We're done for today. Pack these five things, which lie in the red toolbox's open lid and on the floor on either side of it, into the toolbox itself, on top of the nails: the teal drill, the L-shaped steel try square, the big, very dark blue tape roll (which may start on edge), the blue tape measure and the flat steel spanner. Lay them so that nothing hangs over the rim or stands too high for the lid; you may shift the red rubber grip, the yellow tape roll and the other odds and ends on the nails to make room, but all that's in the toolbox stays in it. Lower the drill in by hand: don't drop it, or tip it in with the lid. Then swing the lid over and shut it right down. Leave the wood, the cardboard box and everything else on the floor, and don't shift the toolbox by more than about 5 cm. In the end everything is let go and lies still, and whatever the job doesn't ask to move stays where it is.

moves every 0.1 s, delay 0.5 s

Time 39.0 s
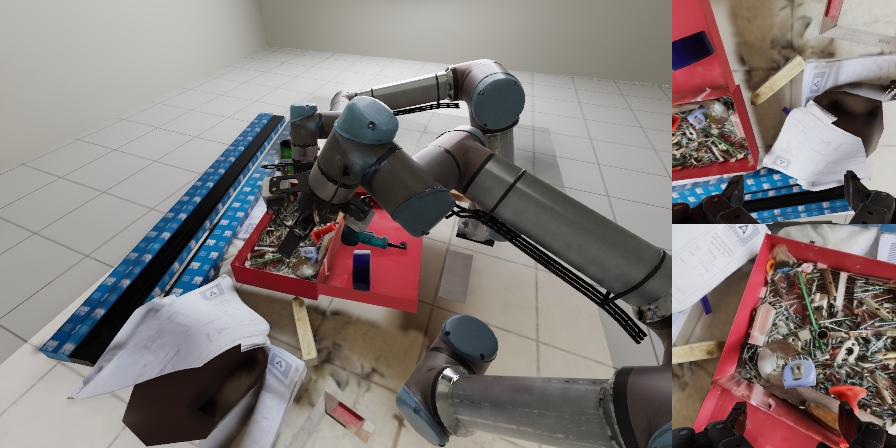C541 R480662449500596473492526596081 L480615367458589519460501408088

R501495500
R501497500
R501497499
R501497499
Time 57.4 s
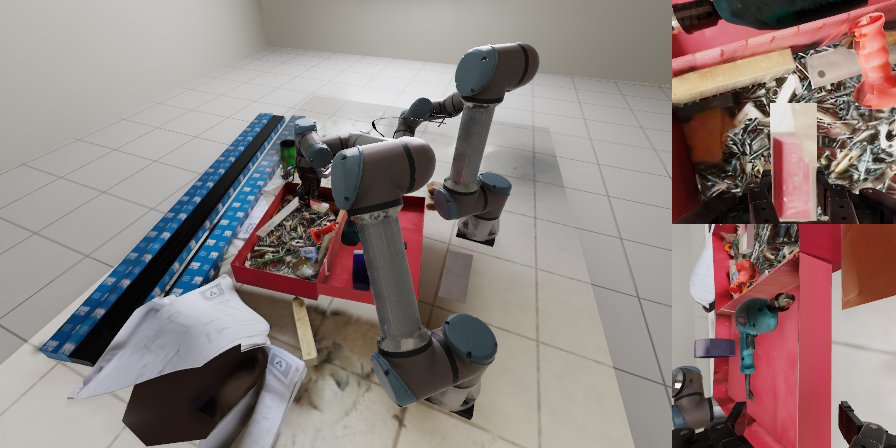C541 R561684516478555419521584551081 L477694499500600499451499413040

L500512500
L500511500
L500510500
L500510500
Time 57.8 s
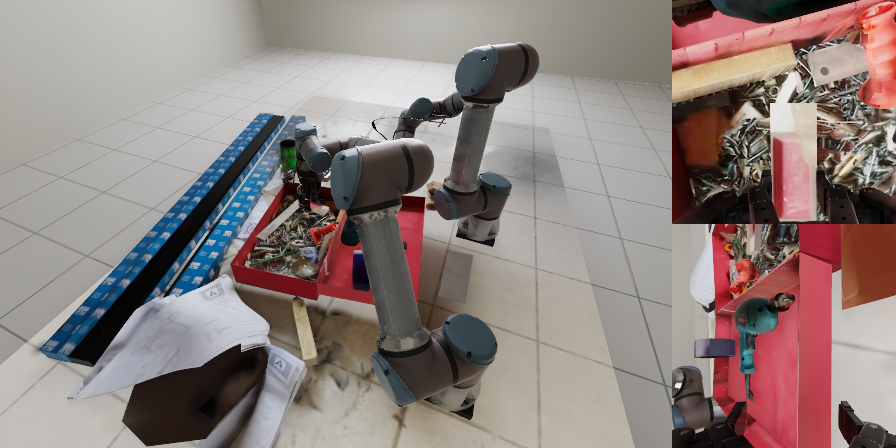C541 R561684516478555419521584551081 L477697499500600499451499413040

L500509500
L500508500
L500507499
L500506499
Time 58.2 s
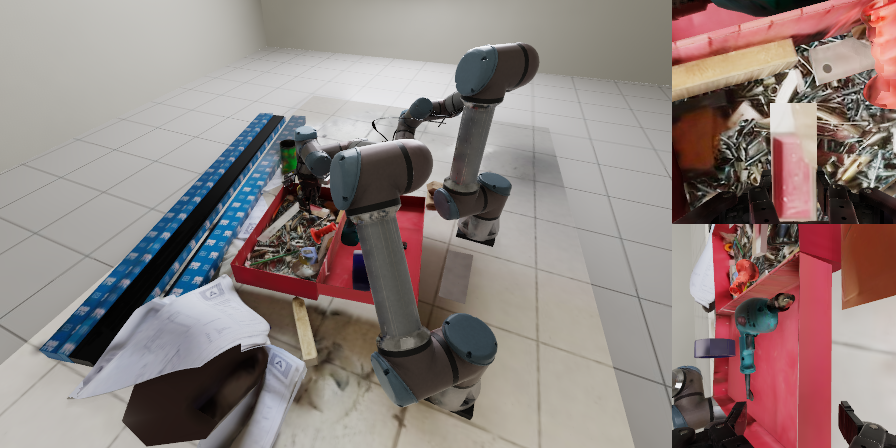C541 R561684516478555419521584551081 L477700499500600499451499413040

L500506499
L500505500
L500505500
L500505500
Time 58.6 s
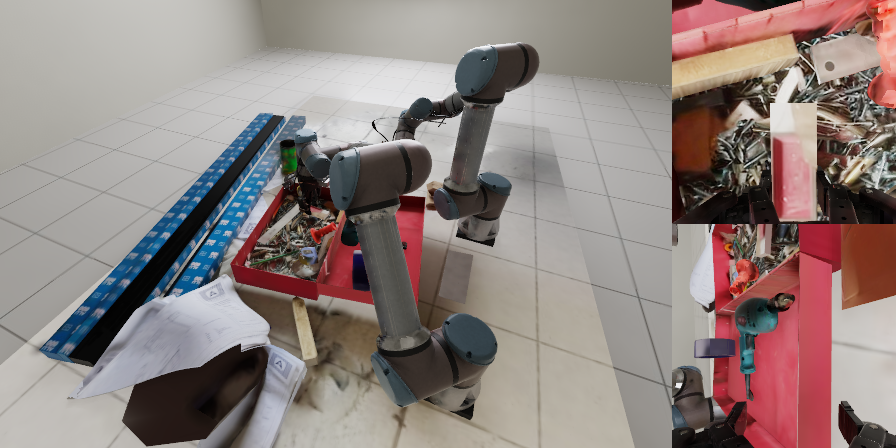C541 R561684516478555419521584551081 L477702499500600499451499413040

L500505500
L500505500
L500504500
L500504500
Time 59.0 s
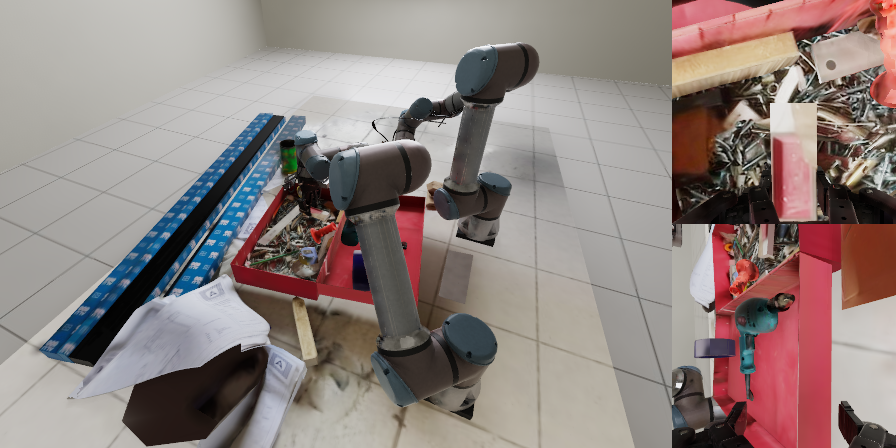C541 R561684516478555419521584551081 L477704499500600499451499413040

L500504499
L500504499
L500504499
L500503500500500500518
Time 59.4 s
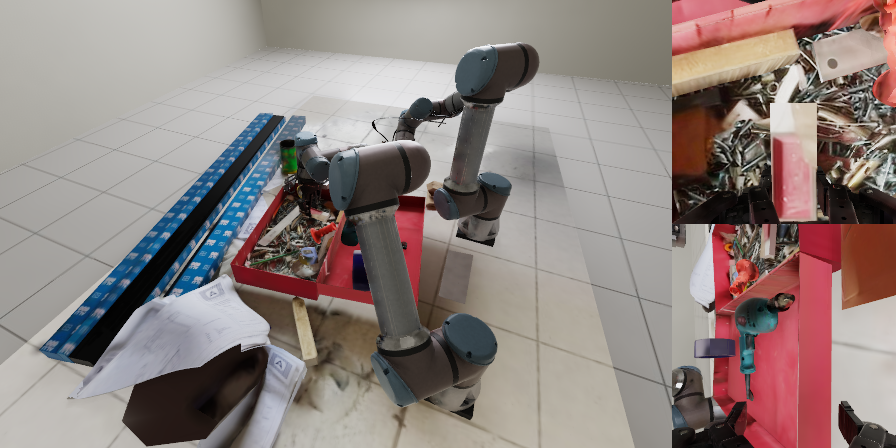C541 R561684516478555419521584551081 L477705499500600499451499413040

L500503500500500500518
L500502500500500500518
L500502500500500500518
L500501500500500500514
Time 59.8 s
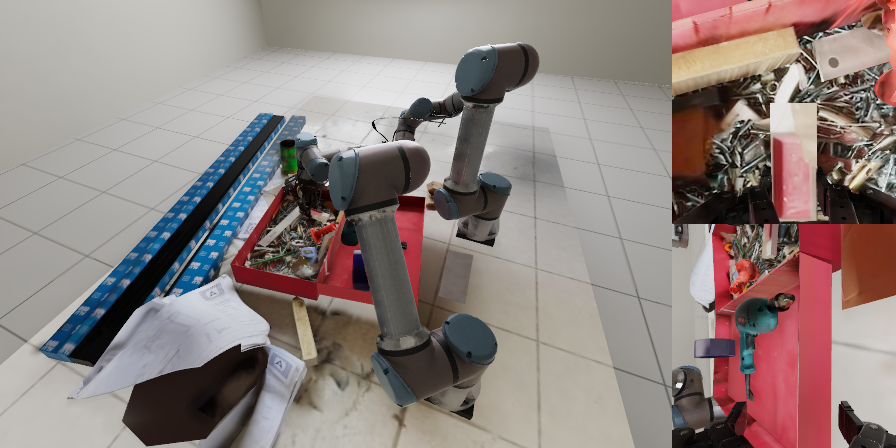C541 R561684516478555419521584551081 L477706499500600499451499413040

hold
hold
hold
L502483499500500499500
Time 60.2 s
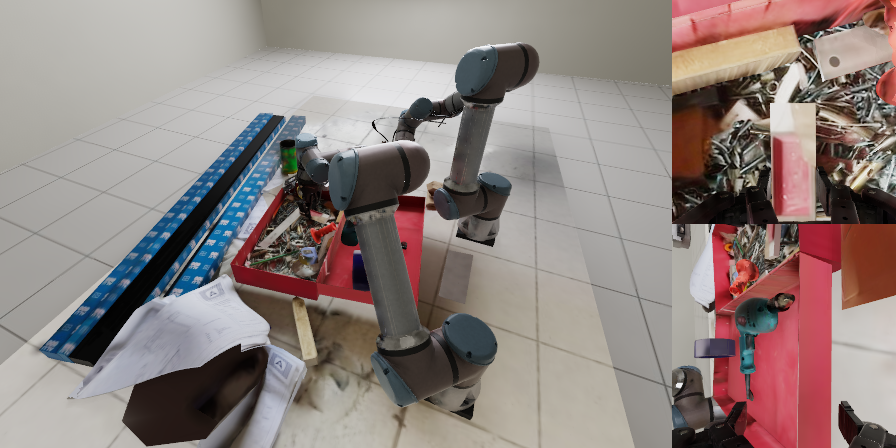C541 R561684516478555419521584551081 L477706499500600500451500413051

L507446498501499496500
L513408495501499493500
L515394494502498493500
L513414494501499494500
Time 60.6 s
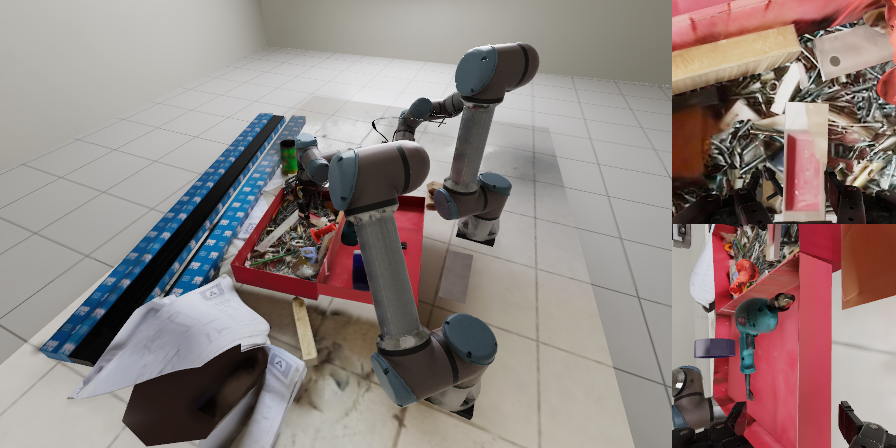C541 R561684516478555419521584551081 L477707499500600499451500413058

L509441495501499496500
L505466496
L502481498
L501489499
L500493500
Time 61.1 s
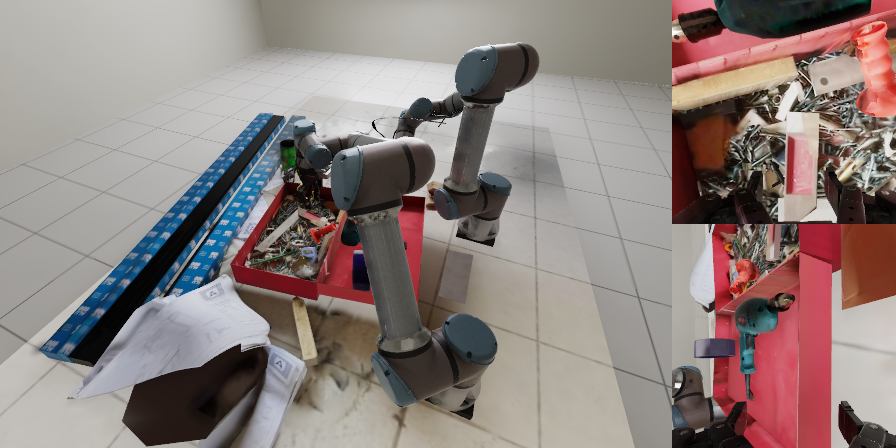C541 R561684516478555419521584551081 L479691499504600500452502412058

L500495500
L500496500
L500496500
L500496500
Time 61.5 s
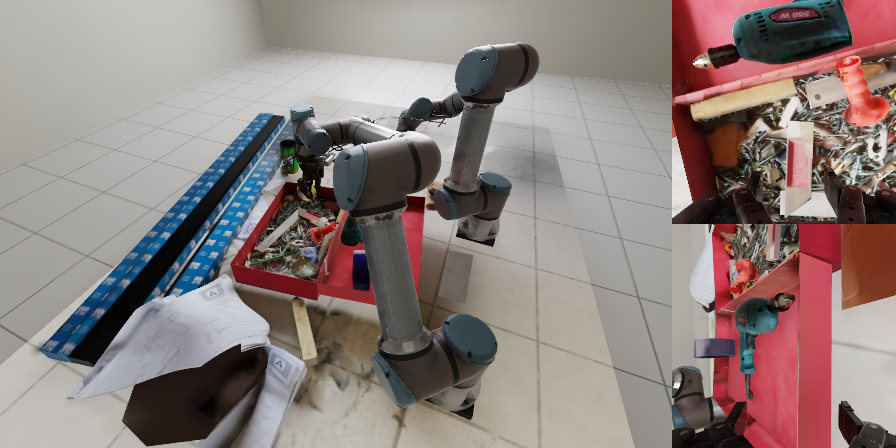C541 R561684516478555419521584551081 L481681497507600500452503412058

L500496500
L500497500
L500498500
hold
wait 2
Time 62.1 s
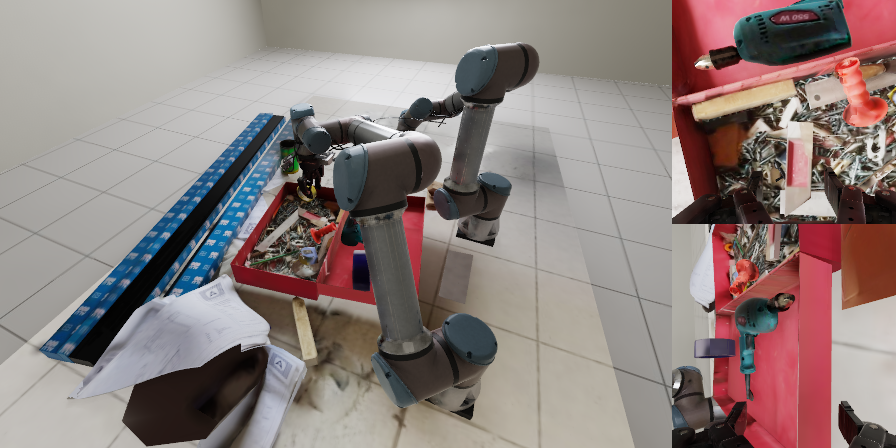C541 R561684516478555419521584551081 L481680497507600500452503412058

L501501490499500497500
L504502460496500489500
L511503418493500478500
L524499375492499464500
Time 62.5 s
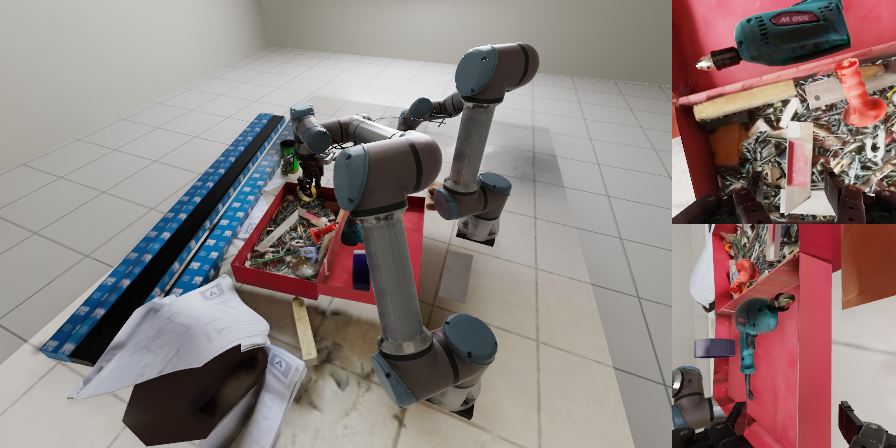C541 R561684516478555419521584551081 L481679497507600500452504412058

L522498390493498468500
L536489370496495460500
L530490404498495469500
L543480388501491462500
L553470383505487457500
L545473406504488464500
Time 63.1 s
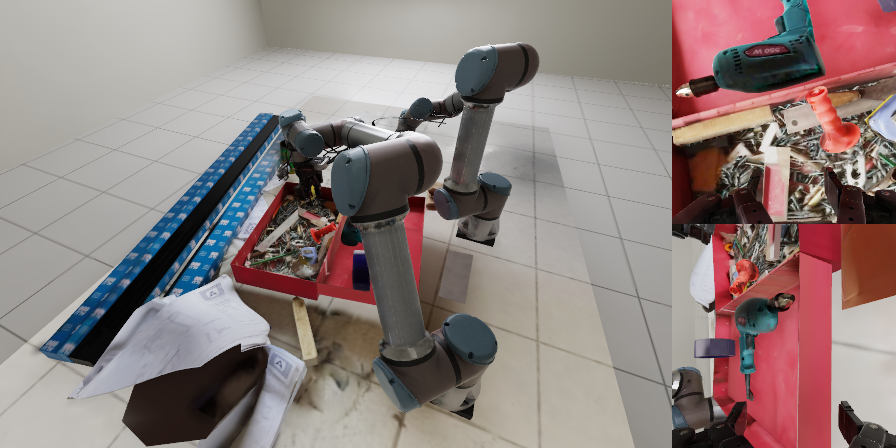C541 R561684516478555419521584551081 L483680481522597496453507412058

L549467410507484463500
L545467424508483467500
L538471440508484473500
L527479459506488481500
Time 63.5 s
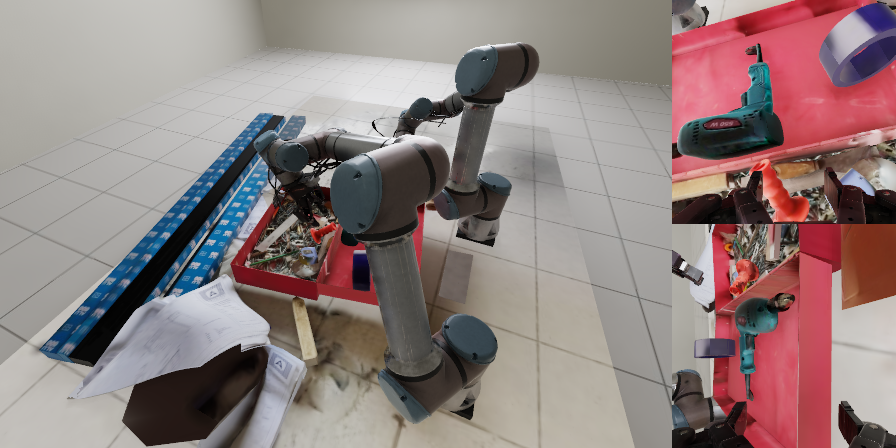C541 R561684516478555419521584551081 L491677454550586495461517410058

L517487476504492488500
L509493488502496494500
L504497494501498497500
L502499497
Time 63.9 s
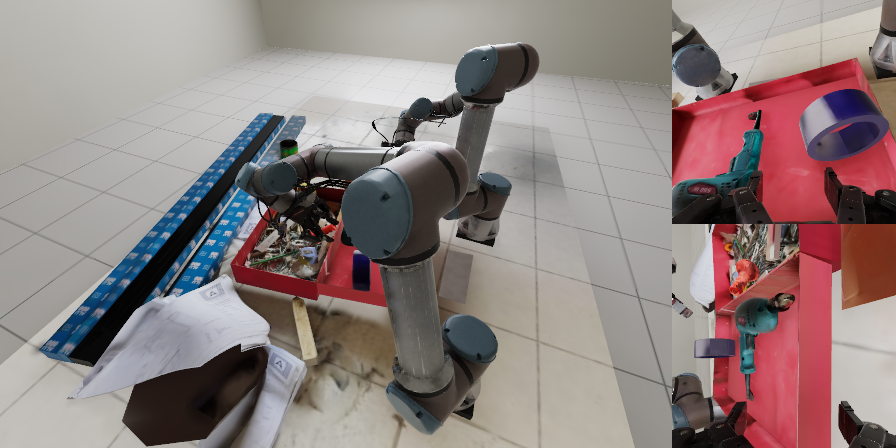C541 R561684516478555419521584551081 L502669431574567506480531407058

hold
hold
hold
hold
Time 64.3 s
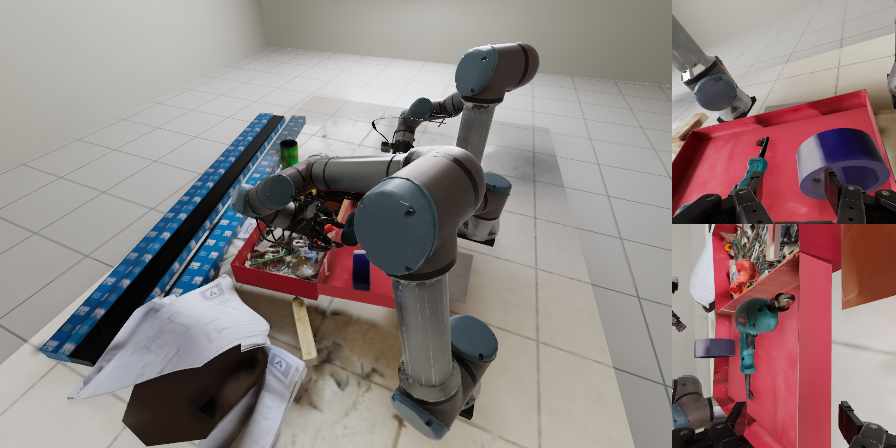C541 R561684516478555419521584551081 L507665423581557515492537407058

hold
L502506500500500500489
L504511500500500500489
L505516501500500500489
L506520501
L507522502
L507524502
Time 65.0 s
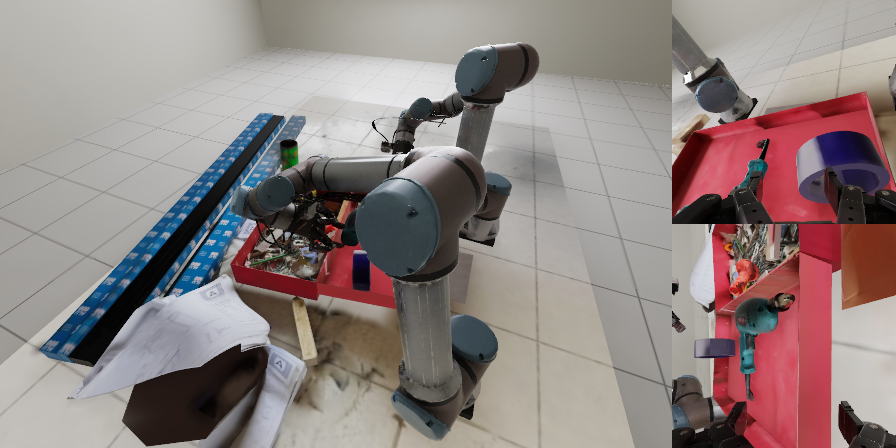C541 R561684516478555419521584551081 L508665423582556516492537407058

L507524502500500499500
L507524501
L507524501
L507524501
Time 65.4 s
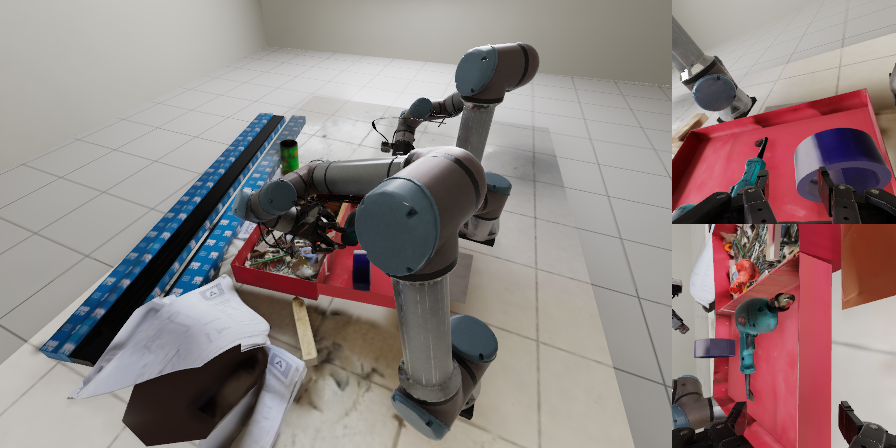C541 R561684516478555419521584551081 L509668423581556516492537408047

L508524502500499499500
L509523502
L507518502
L509516502
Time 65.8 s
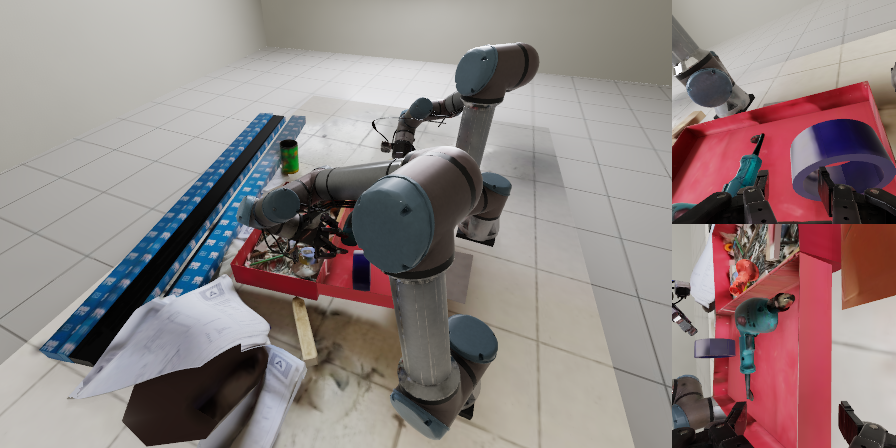C541 R561684516478555419521584551081 L510673423582555516493537408047

L510514502
L510512502
L511511503
L511510503
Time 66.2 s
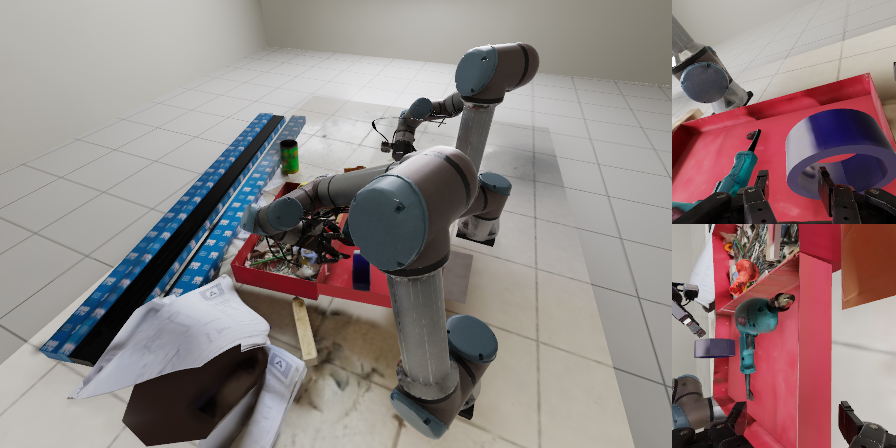C541 R561684516478555419521584551081 L512679423582555516493538408047

L511509503
L510507503
L509506502
L508505502
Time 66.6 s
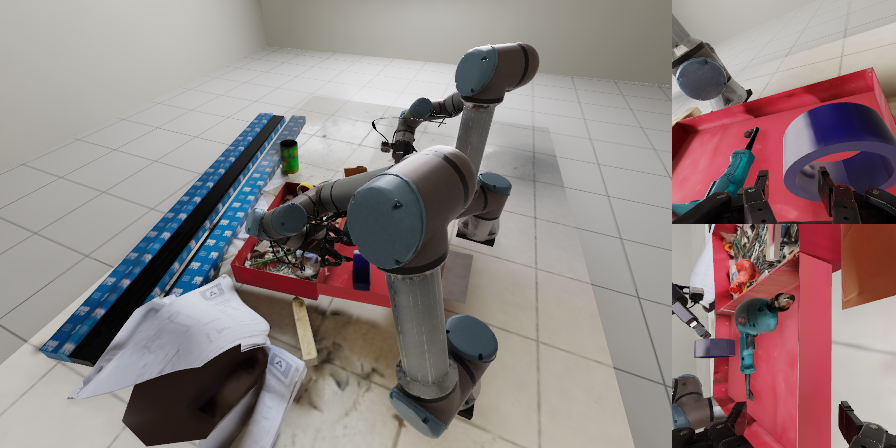C541 R561684516478555419521584551081 L514682423582555517494538408047

L507505502
L507505502
L506504502
L506504502
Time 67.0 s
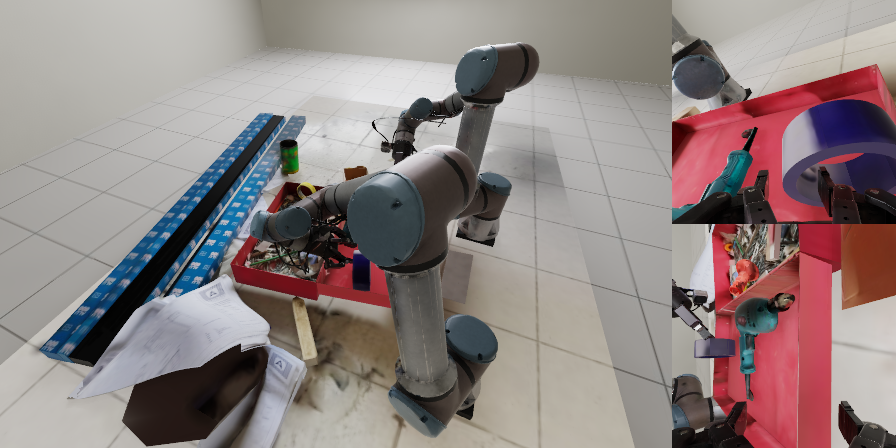C541 R561684516478555419521584551081 L517684424582554517494537407047

L505503502
L504503502
L504502502
L504502502
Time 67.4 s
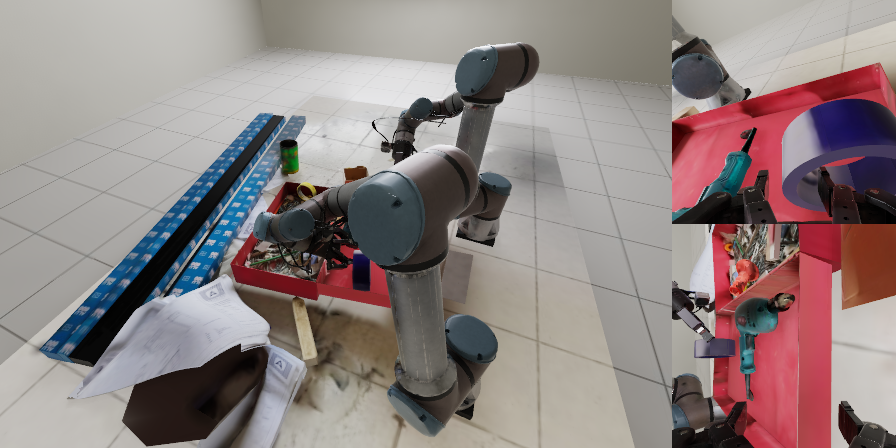C541 R561684516478555419521584551081 L519686424582554517494537407047

L504502501
L504502501
L503502501
L503502501
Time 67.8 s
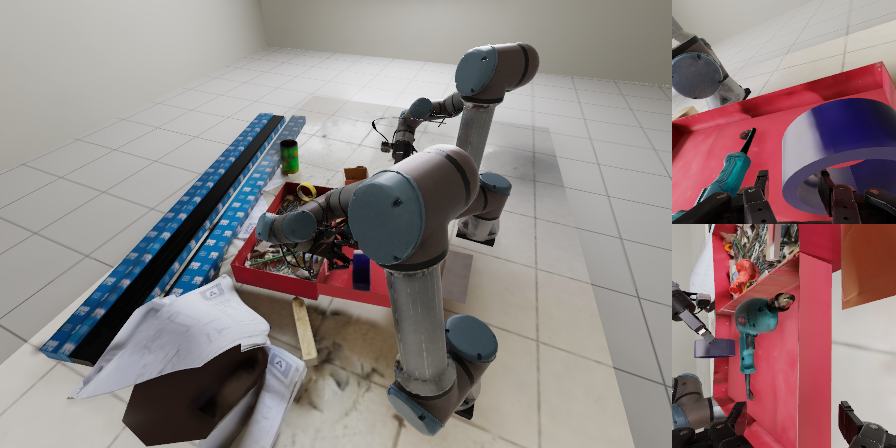C541 R561684516478555419521584551081 L520686425582554517494537407047

L503502502
L503502502
L504503502
L503502501
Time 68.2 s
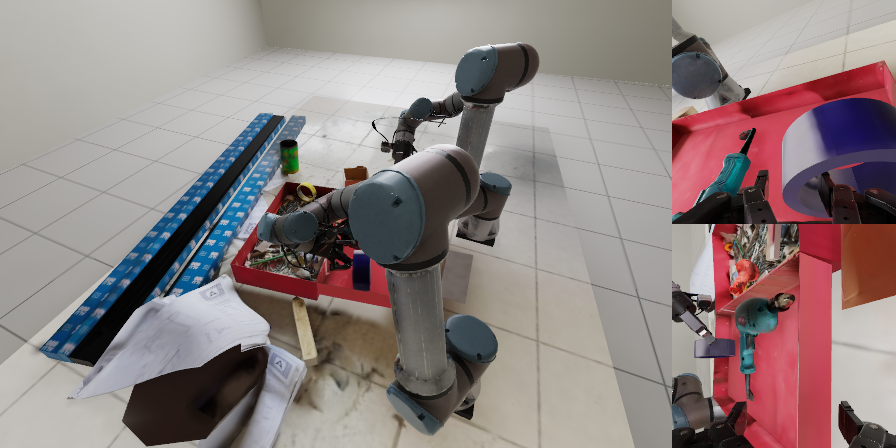C541 R561684516478555419521584551081 L521687425582554517494537407047

L503502501500500500460
L502501501500500500460
L502501501500500500460
hold
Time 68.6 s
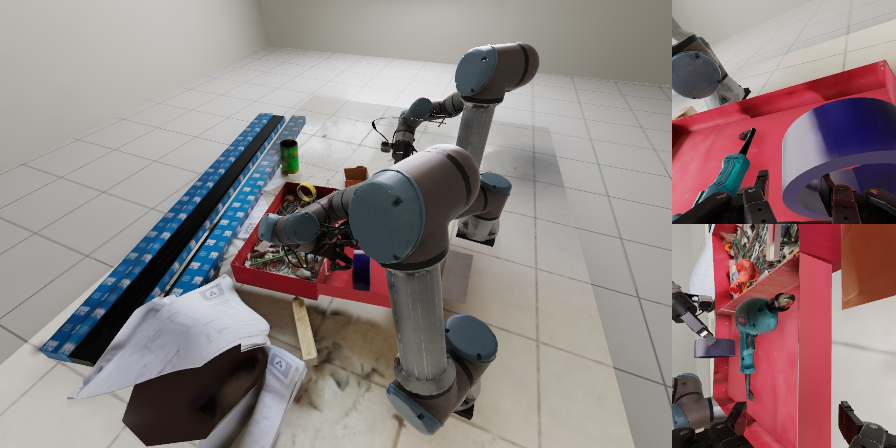C541 R561684516478555419521584551081 L522687425582554517494537407047

L501500501500500500467
L500500501500500500478
L500500501500500500479
L500498503499502503479
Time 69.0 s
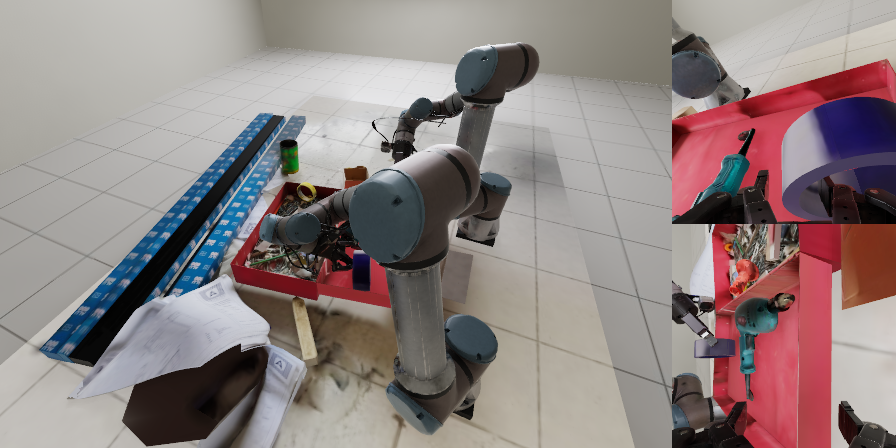C541 R561684516478555419521584551081 L522688425582554517494538408040

L500491511499506511490
L498479524499511524490
L495461542501513537490
L493441560504512548490
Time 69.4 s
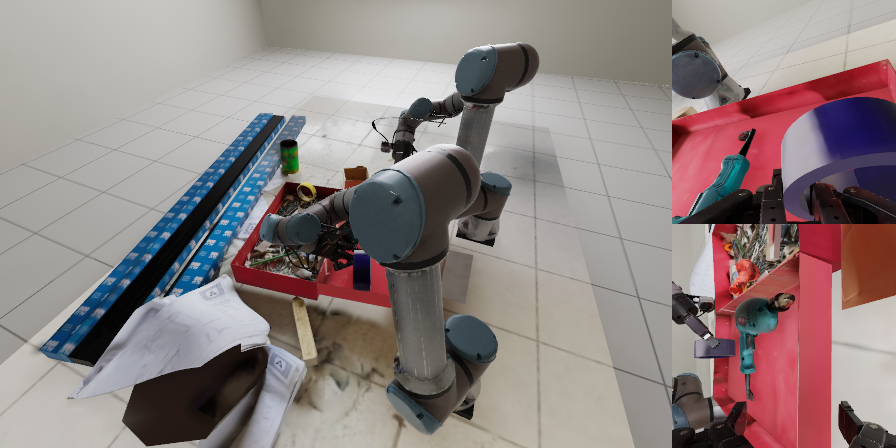C541 R561684516478555419521584551081 L523688425582554517494538408021

L493420574509508555490
L495404581515503555490
L497420564514500542490
L500419558516497535490
L501434544514496525490
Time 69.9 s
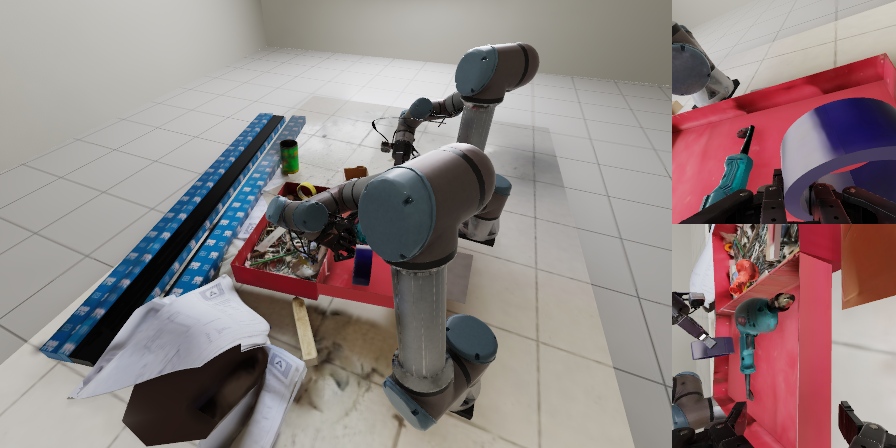C541 R561684516478555419521584551081 L523684430573567510481535408020

L501452531511497516490
L501468520507498510490
L501482511504499505490
L500490506502500503490
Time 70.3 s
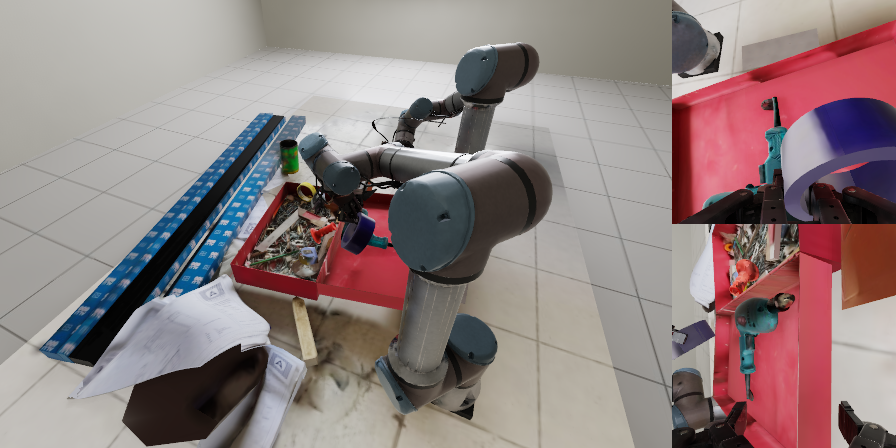C541 R561684516478555419521584551081 L521666446540591513462530413020

L500495503
L500497502
L500498502
L500498502
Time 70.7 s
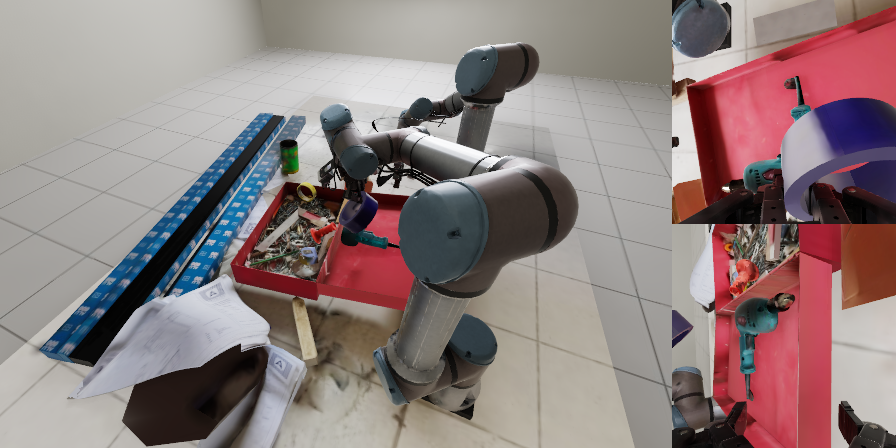C541 R561684516478555419521584551081 L522654454525594523459531414020

L500498502
L499498502
L499498501
hold
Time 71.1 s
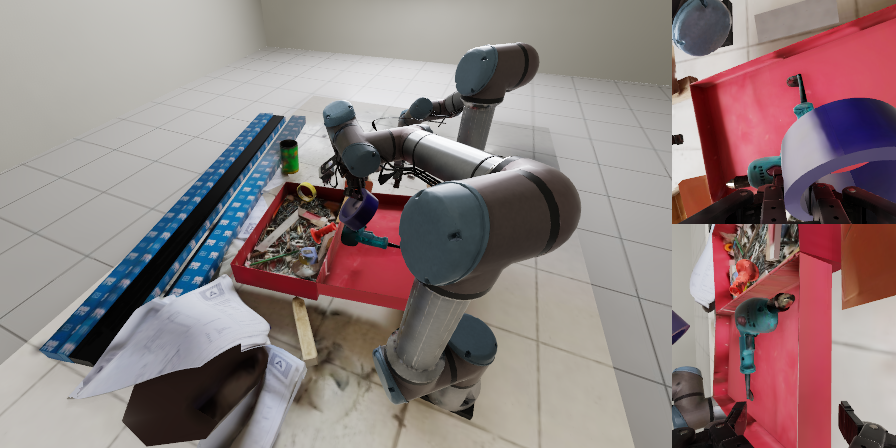C541 R561684516478555419521584551081 L522652455523594524458532415020

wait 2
L497504504500500501490
L487511516501501506490
L474523534503503513490
L459535555504505521490
L446546575506506530490
L436553591507506536490
L432557601508506541490
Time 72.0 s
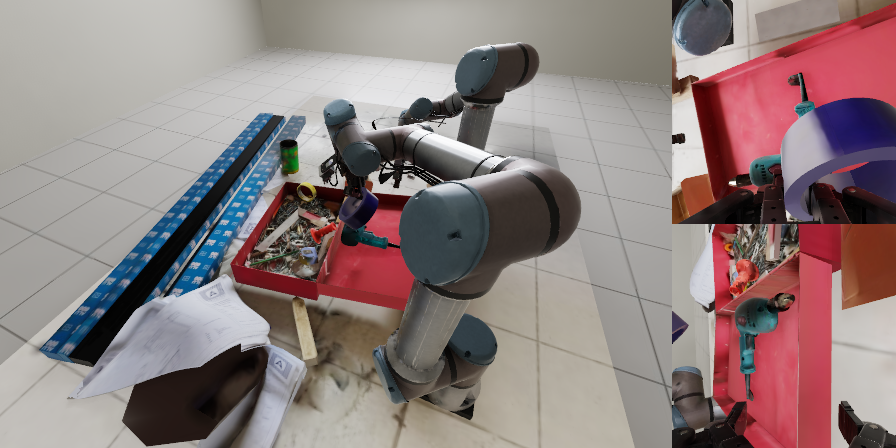C541 R561684516478555419521584551081 L521651456522594524458532415020

L447544579507504532490
L449543579507504533490
L453541576507502534490
L456540575508501535490
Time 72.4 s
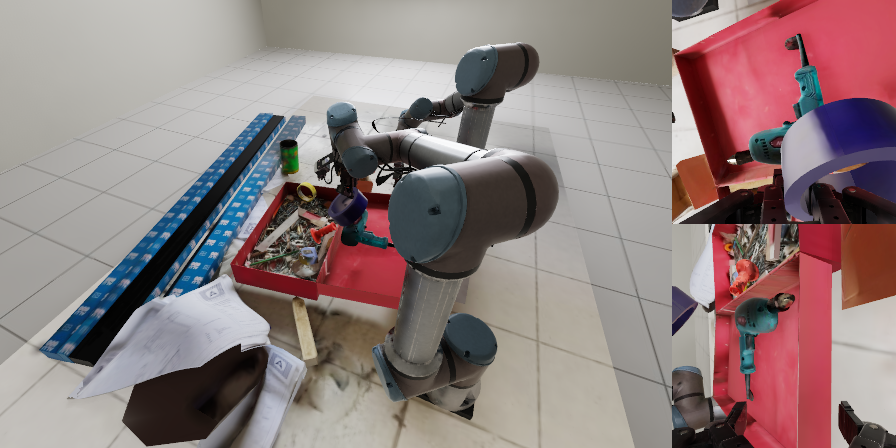C541 R561684516478555419521584551081 L513658467508596527451527417020

L461537569508500534490
L469531557507499529490
L478523541505499522490
L486516526504499514490
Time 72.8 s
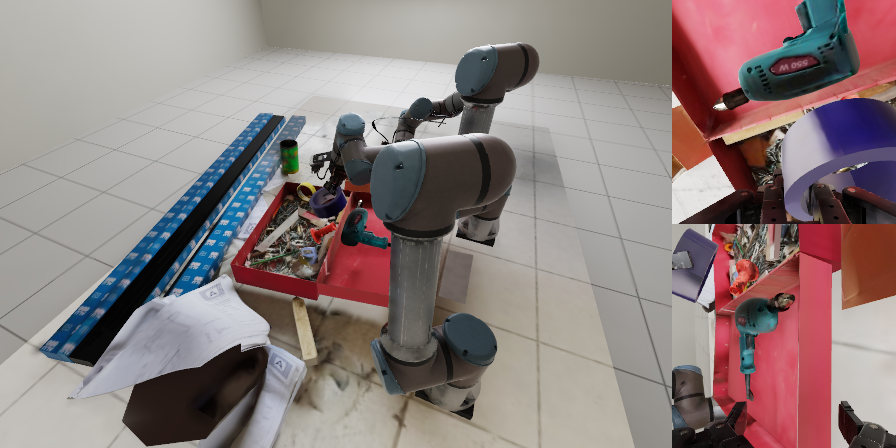C541 R561684516478555419521584551081 L500669486484593532442517421020

L493510515502500509490
L496506508501500504490
L499504504
L499502502
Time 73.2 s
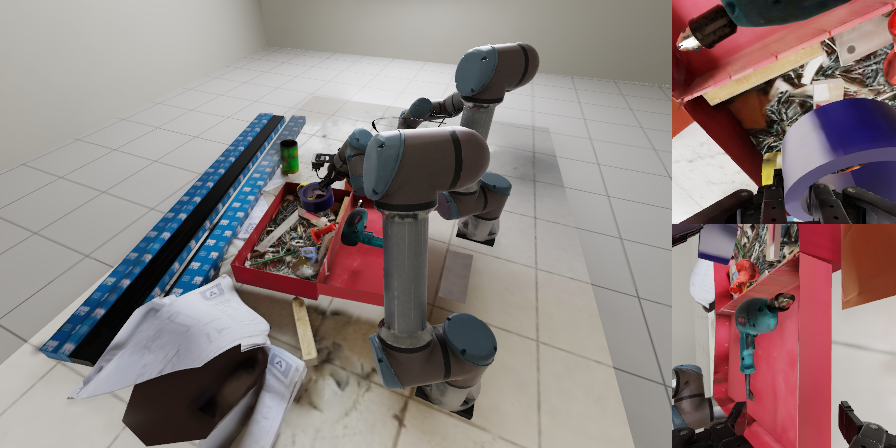C541 R561684516478555419521584551081 L489679505457581539438504422020

hold
hold
hold
L500502499
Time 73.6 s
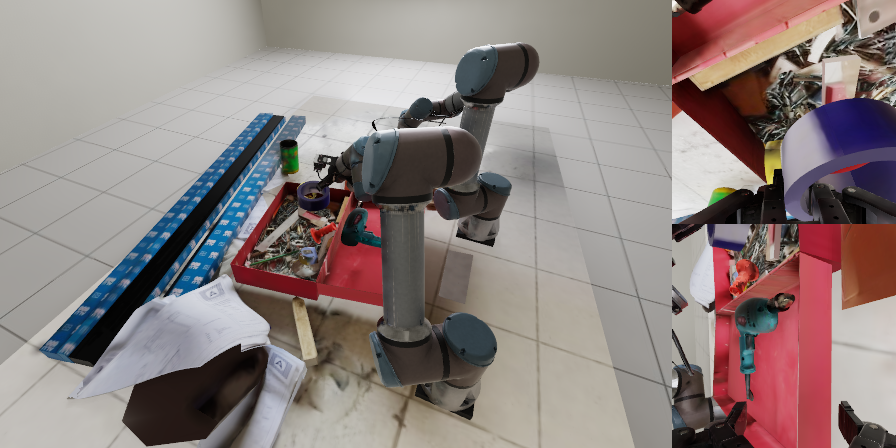C541 R561684516478555419521584551081 L486681510449576541438500422019

L500502499
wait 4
L500507499
L500512499
L500511499
L500513499
L500514499
L500514500
L501514500
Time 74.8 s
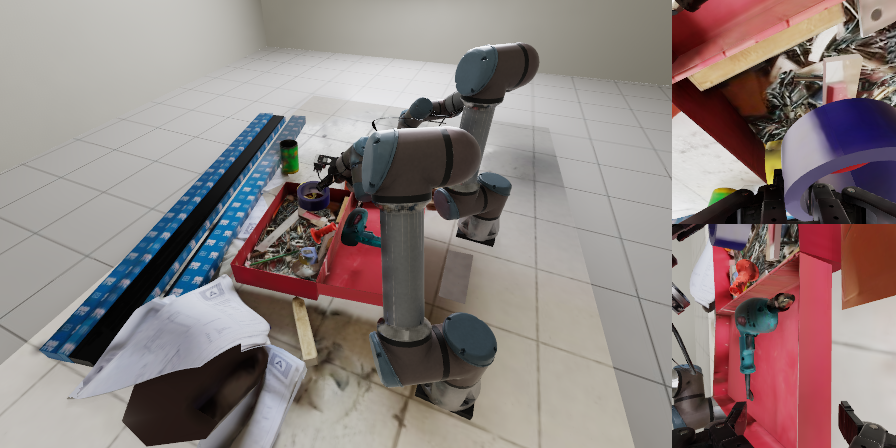C541 R561684516478555419521584551081 L486682511449576541438500422019

L501513500
L501513500
L501511500
L501510500
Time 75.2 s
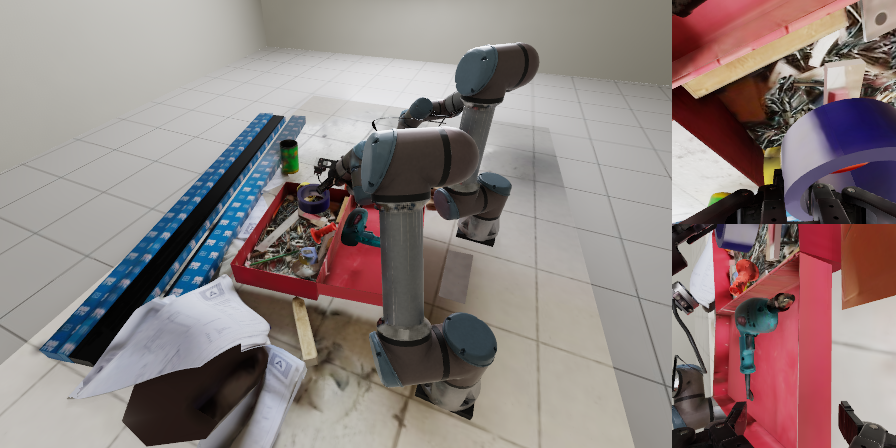C541 R561684516478555419521584551081 L486685510449576541438500422019

L501509500
L500509500
L500508500
L500507500
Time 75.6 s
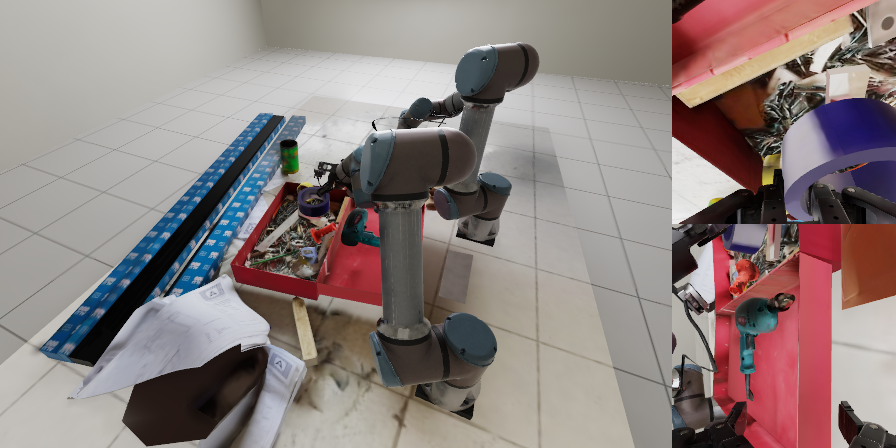C541 R561684516478555419521584551081 L486689510449576541438500422019

L500507500
L500505500
L501505500
L501504500
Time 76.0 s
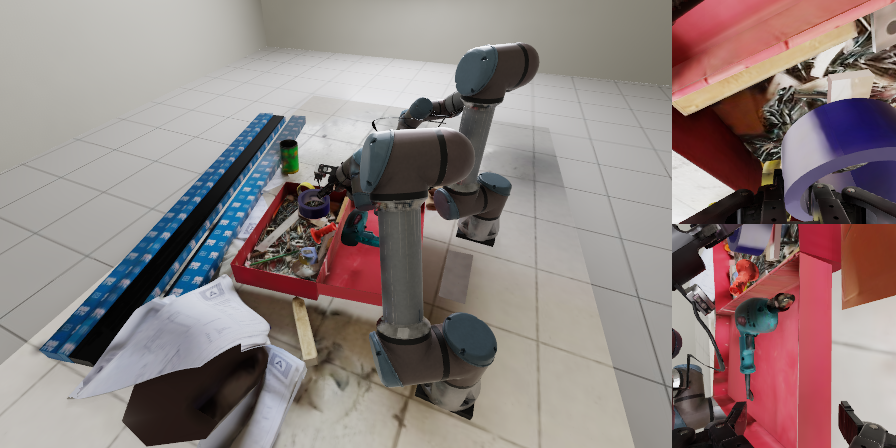C541 R561684516478555419521584551081 L486691510449576541438500422019

L501504500
L500504500
L500504500
L500504500
